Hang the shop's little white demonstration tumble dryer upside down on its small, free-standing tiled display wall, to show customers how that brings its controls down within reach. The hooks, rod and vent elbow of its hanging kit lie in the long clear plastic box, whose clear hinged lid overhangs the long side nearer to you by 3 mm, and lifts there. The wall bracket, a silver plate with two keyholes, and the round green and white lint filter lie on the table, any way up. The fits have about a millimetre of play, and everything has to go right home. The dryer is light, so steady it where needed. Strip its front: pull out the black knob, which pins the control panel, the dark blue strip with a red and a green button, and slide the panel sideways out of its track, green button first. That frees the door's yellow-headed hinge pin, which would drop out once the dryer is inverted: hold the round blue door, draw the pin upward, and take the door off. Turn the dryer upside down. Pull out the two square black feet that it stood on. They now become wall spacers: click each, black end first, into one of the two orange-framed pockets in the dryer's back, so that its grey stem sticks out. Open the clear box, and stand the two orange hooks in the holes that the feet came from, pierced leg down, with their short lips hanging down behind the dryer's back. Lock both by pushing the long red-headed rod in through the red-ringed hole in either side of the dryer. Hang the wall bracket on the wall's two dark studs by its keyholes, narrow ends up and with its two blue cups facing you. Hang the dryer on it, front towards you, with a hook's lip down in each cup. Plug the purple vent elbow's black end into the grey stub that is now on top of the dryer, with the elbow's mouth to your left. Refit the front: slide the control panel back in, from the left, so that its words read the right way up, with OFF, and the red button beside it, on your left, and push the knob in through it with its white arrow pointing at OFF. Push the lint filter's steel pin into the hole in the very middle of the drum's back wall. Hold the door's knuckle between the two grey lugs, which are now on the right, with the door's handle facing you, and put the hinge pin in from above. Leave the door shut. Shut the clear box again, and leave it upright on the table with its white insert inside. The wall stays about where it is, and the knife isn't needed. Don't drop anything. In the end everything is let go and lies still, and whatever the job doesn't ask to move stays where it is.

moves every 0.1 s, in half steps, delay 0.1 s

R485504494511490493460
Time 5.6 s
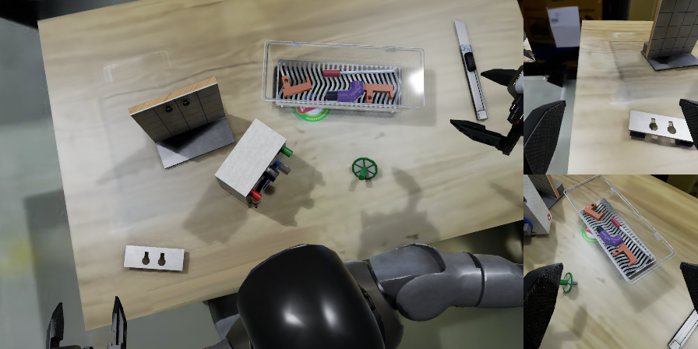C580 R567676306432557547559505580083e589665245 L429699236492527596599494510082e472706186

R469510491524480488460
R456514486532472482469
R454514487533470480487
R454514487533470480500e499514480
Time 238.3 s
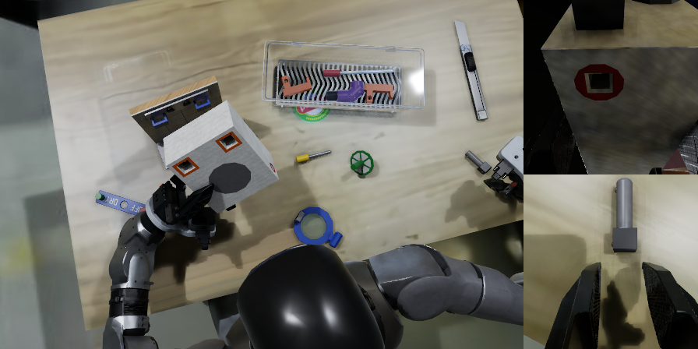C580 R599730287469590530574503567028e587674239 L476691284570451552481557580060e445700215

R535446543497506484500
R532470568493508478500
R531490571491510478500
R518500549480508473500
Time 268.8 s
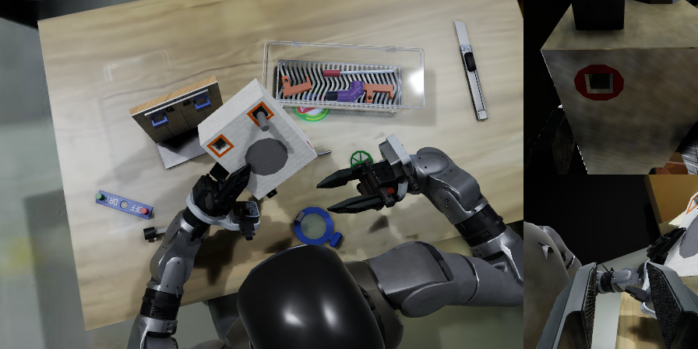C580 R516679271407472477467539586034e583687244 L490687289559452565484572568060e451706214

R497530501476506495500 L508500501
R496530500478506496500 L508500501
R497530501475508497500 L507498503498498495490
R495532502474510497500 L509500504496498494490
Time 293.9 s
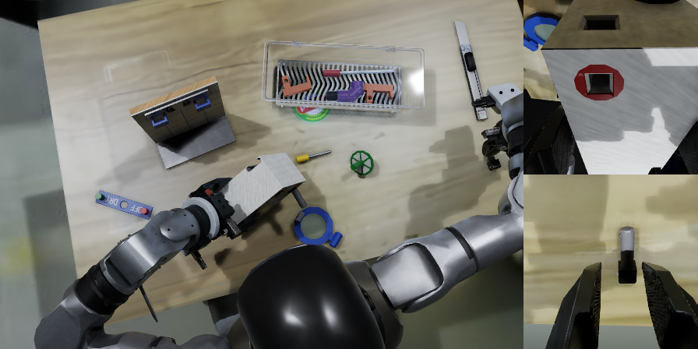C580 R598726297499600490598503521027e581665268 L488704275558573537443504582060e433670228

R508488512505500498500 L486492520506492500490
R508488512505500498500 L486492520506492500490
R509488510506500496500 L484492520506490502490
R509488510504502495500 L486492520506490502490
R506488513506500496500 L486494520506490500490
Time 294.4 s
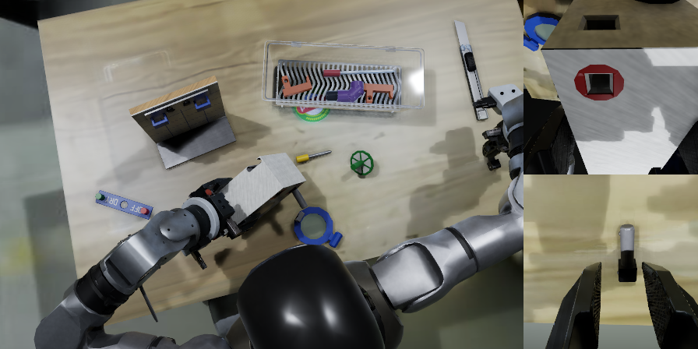C580 R599726297499599490598503520027e582665268 L488704275558573537443503582060e433670228

R504488517505500498500 L487494519504492500490
R507490509 L487494519504492500490
R507490511505502498500 L487492519506492500490
R510490508504502495500 L486492520506490500490
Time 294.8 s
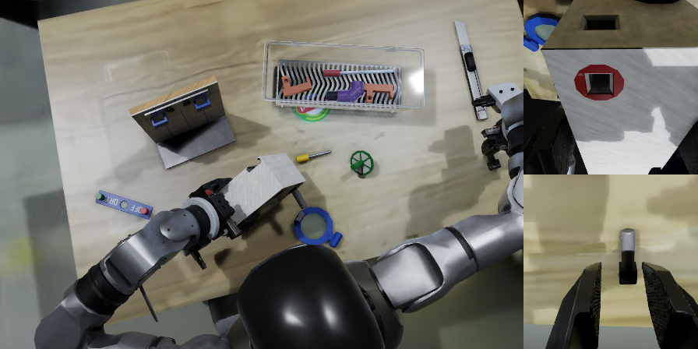C580 R598726297499600490598503521027e581665268 L488704275558573536443504582060e433670228

R506488513505500498500 L486492520506490500490
R506490513 L486492520506490500490
R507490511505500498500 L486492520506490500490
R509490510506502496500 L486492520506490500490
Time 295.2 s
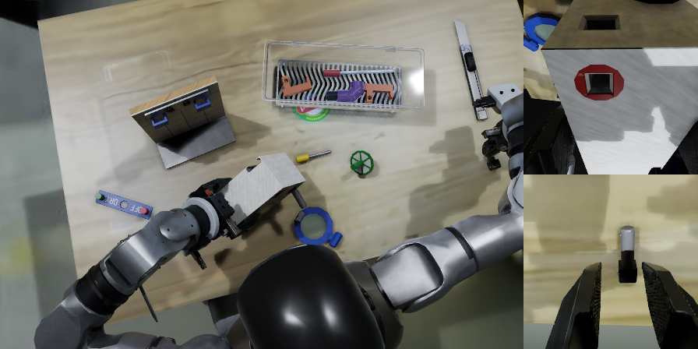C580 R598726297499599490598503521027e581665268 L488704275558573537443504582060e432670228

R508490512506502496500 L486492520506490500490
R503488514505500498500 L486492520506492500490
R504490512 L486492520506492500490
R505490508 L486492520506490500490
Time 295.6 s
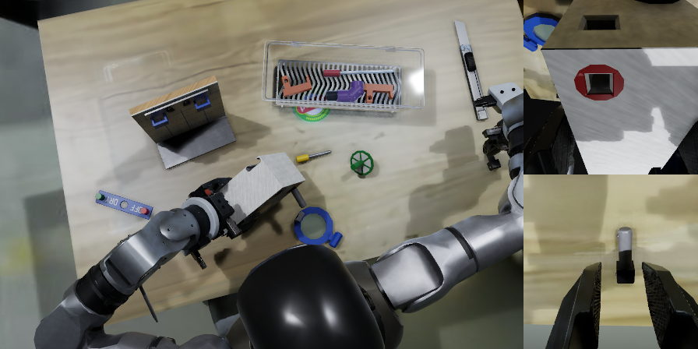C580 R599726297499600491598503521027e581665268 L488704275558573537443504582060e432670228

R505490510 L486492520506490502490
R504490512 L486492520506490502490
R503488514507500498500 L486494520506492502490
R506490513 L487494517504492500490
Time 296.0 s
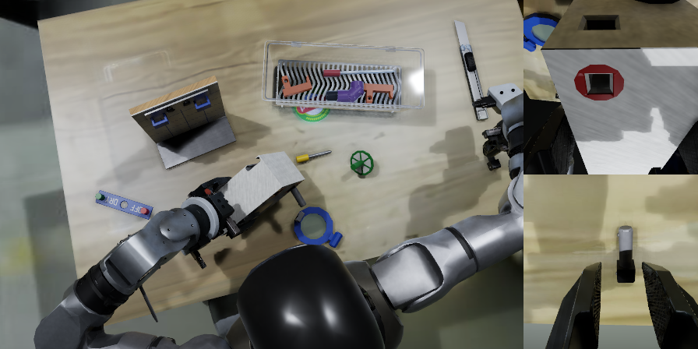C580 R599726297499600490598503521027e581665268 L488704275557573537443503582060e432670228

R504490512 L487494519504492500490
R503488514 L487494519504492500490
R504488512 L487492519506490500490
R504490512 L486494520506490500490
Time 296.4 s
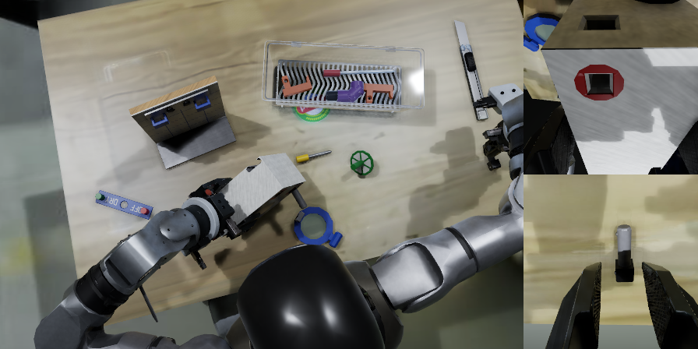C580 R599726297500600490598502521027e582665268 L488704275558573536444504582060e432670228

R504490512 L486494520506490500490
R504490512 L488492521506490500490
R504488512 L488492521506490500490
R504488512 L486492520506492500490
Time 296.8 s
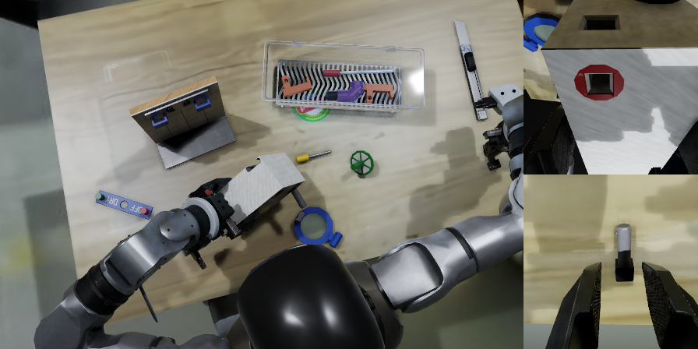C580 R599726297500600490598502521027e582665268 L488704275557573537443503582060e432670228

R504490512 L489492519504492500490
R504490512 L489492519504492500490
R504490512 L486492520506490500490
R504490512 L486492520506492500490
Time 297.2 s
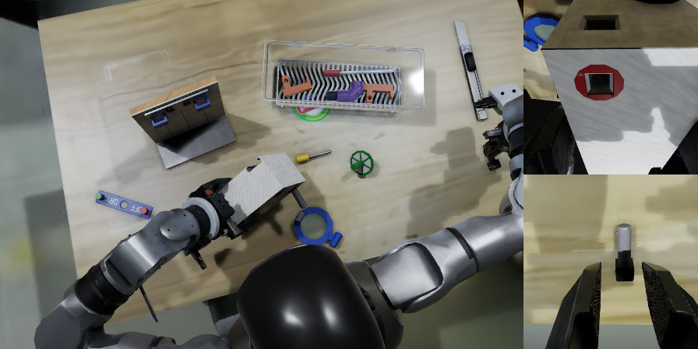C580 R599726297500600490598502521027e582665268 L488704275558573537443504582060e432670228

R504490512 L486492520506492500490
R504490512 L486492520506490500490
R504490512 L485492522506490500490
R504490512 L485492522506490500490
R505486515 L486492520506490500490
R506484519505504498500 L486492520506490500490
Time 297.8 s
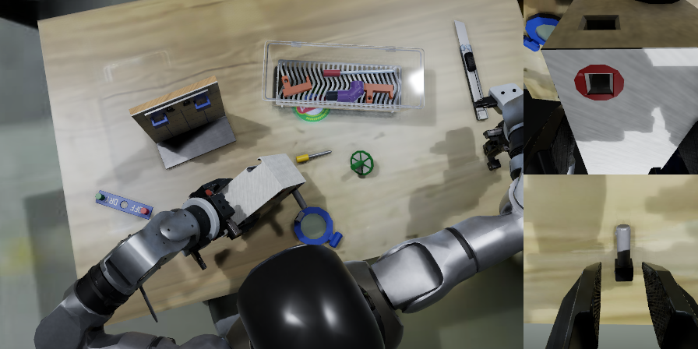C580 R599726297500600491598502521027e582665268 L488704274558573536444504583060e432670228

R510486514503504497500 L486492520506490500490
R513490505502502494500 L485492522506490500490
R510496497 L485492522506490500490
R503498499501498498500 L486492520506490500490
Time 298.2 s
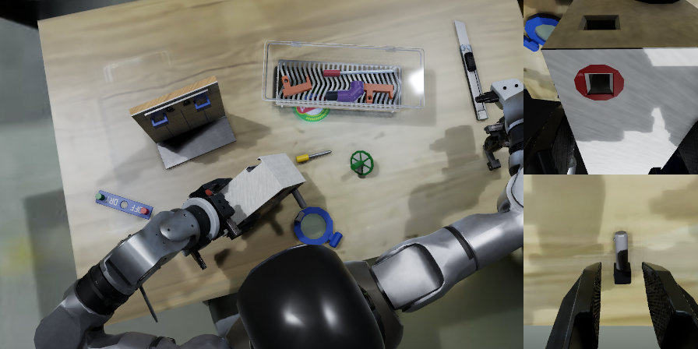C580 R600725299500600492598502520027e581665269 L488704275558573536443504582060e432670228

R496498505 L486492520506492500490
R500496506 L486492520506490500490
R500496504 L486492520506490500490
R502496507 L486492520506490500490
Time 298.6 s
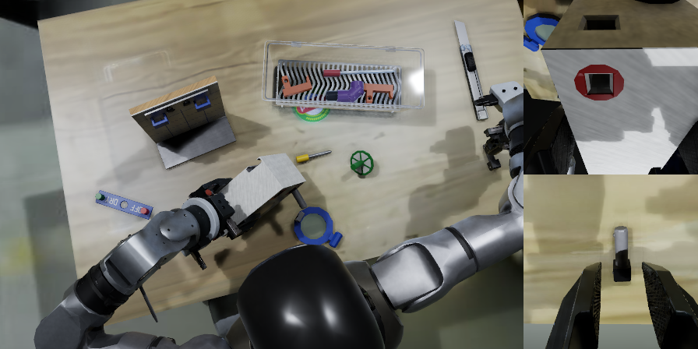C580 R599725298500600491598502521027e581665268 L488704275558573536443504582060e432670228

R502494507 L485492522506490500490
R502496507 L485492522506490500490
R502496505 L486492520506490500490
R502494505 L486492520506490500490
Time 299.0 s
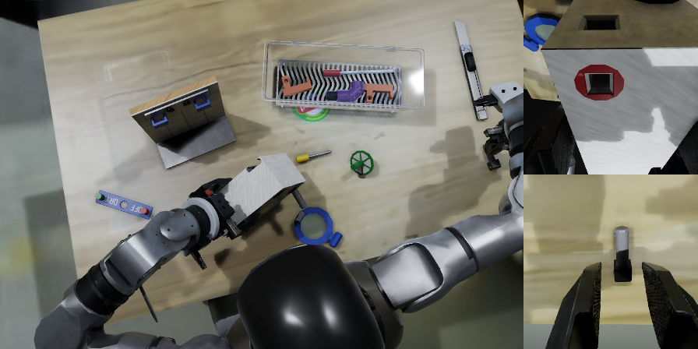C580 R599725298500600491598502521027e581665268 L488704275558573537443504582060e432670228

R502496505 L486492520506490500490
R502496507 L486492520506490500490
R502494507 L486492520506492500490
R502496505 L486492520506492500490
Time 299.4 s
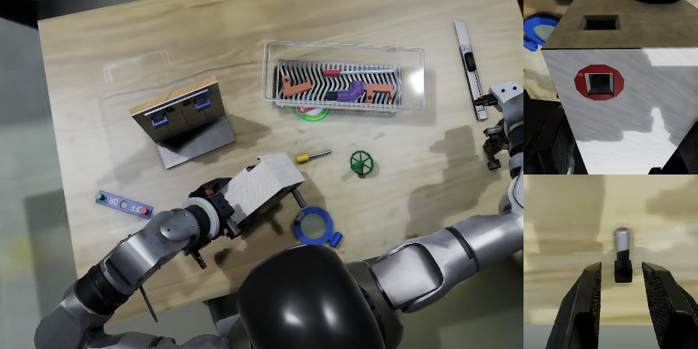C580 R599725298500600491598502521027e581665268 L488704275558573537443503582060e432670228

R502496505 L486492520506490500490
R502494507 L485492522506490500490
R502494507 L485492522506490500490
R502494507 L486492520506490500490
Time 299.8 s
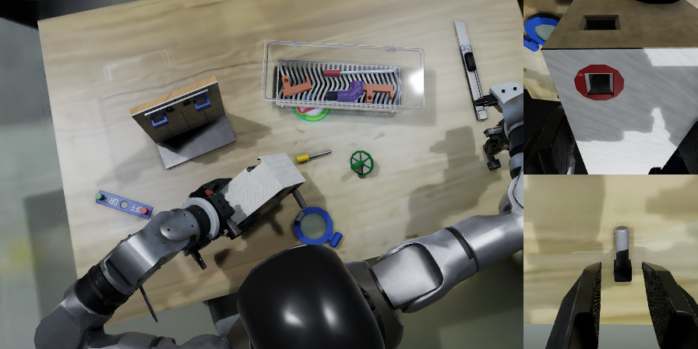C580 R599725298500600491598502521027e581665268 L488704275558573537443504582060e432670228

R502494507 L486492520506490500490
R502496505 L486492520506490500490
R502496505 L486492520506490500490
R504496506 L486492520506490500490
R502494507 L486492520506492500490
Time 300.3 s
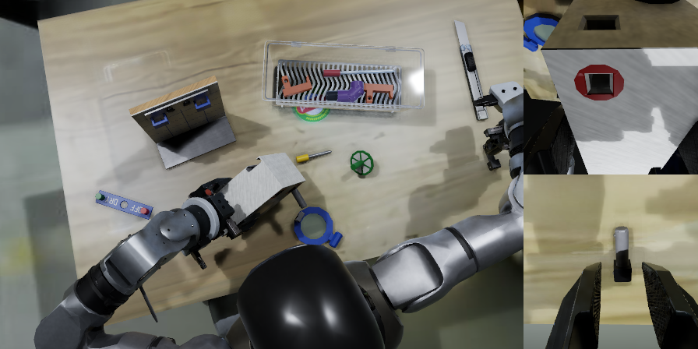C580 R599725298500600491598502521027e581665268 L488704275558573537443503582060e432670228

R502494505 L486492520506492500490
R502496505 L486492520506490500490
R502494507 L485492522506490500490
R502494507 L485492522506490500490
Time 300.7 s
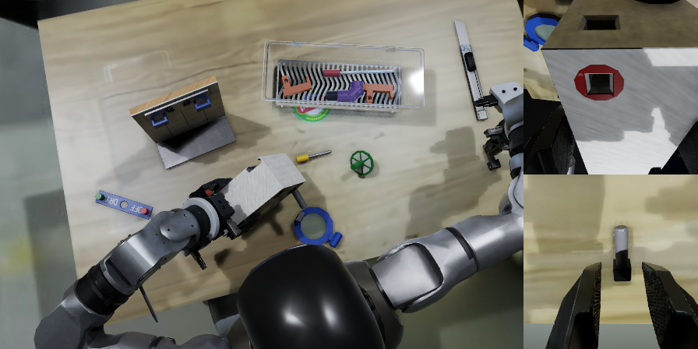C580 R599725298500600491598502521027e581665268 L488704275558573536443504582060e432670228

R502494507 L486492520506490500490
R502494507 L486492520506490500490
R502494507 L486492520506490500490
R502496507 L486492520506490500490
R502496507 L486492520506490500490
R502494507 L486492520506490500490
R502496505 L486492520506492500490
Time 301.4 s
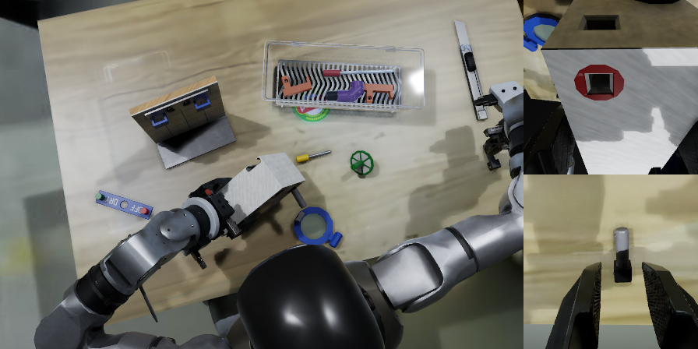C580 R599725298500600491598502521027e581665268 L488704275558573537443503582060e432670228

R502496505 L486492520506492500490
R502496505 L486492520506490500490
R502496505 L486492520506490500490
R502494505 L486492520506490500490
R502494505 L486492520506490500490
R502496507 L486492520506490500490
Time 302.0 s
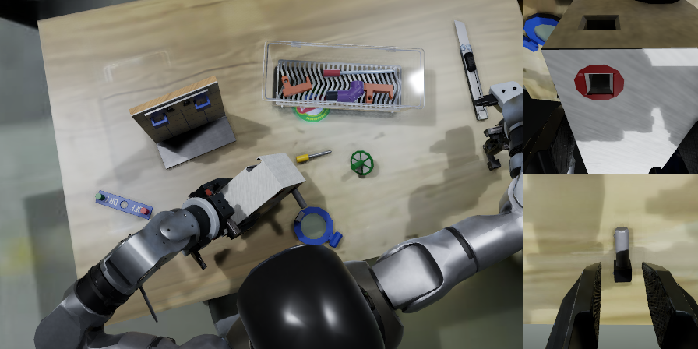C580 R599725298500600491598502521027e581665268 L488704275558573537443504582060e432670228

R502494507 L486492520506490500490
R502494507 L486492520506492500490
R502496505 L486492520506492500490
R504494506 L489494517504492500490
